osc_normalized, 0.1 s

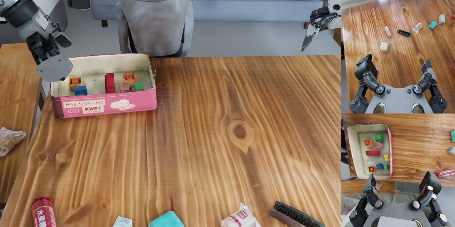R 392 -170 173, -5 49 -87, 100 10 0, 121. L 457 343 215, 78 -22 -59, -29 -96 -2, 121. Camera 992 -11 524, -78 6 -63, 6 100 1

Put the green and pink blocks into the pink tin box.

done
